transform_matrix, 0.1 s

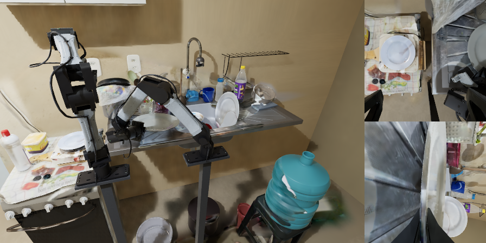R 279 29 41, 77 -50 -41, 31 -27 91, 5. L 273 276 318, 46 0 -89, -1 -100 -1, 98. Camera -638 75 608, 83 -24 -50, -28 -96 0
right matrix: 0.563 0.307 0.767 0.279 0.824 -0.274 -0.495 0.029 0.058 0.911 -0.408 0.041; gripper: 0.005
left matrix: 0.888 -0.008 0.461 0.273 -0.010 -1.000 0.003 0.276 0.461 -0.008 -0.888 0.318; gripper: 0.098

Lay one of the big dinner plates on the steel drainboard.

right matrix: 0.555 0.304 0.774 0.278 0.829 -0.280 -0.485 0.034 0.070 0.911 -0.407 0.040; gripper: 0.020
